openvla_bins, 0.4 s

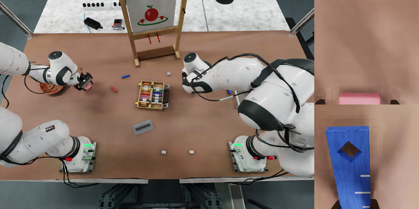R 320 -138 1017, 41 31 86, -4 -93 36, 30. L -528 -139 1043, 2 36 93, -58 77 -28, 70. Camera 928, -1 -36 -93

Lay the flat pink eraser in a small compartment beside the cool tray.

128 128 128 128 128 128 0 128 129 128 128 128 128 200
